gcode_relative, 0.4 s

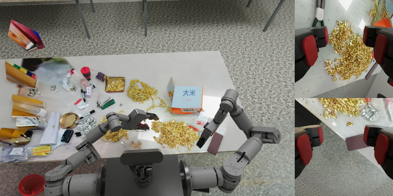R 300 -444 149, -1 -2 -100, 65 -76 1, 106. L 499 -75 54, 24 -58 -78, 31 -71 63, 102. Camera -147 -10 1380, 56 -3 -83, -6 -100 0

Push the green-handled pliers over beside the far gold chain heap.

T2 G91 G1 X6.7 Y0.1 Z2.5 A-0.3 B-0.1 C0.4 S106.0
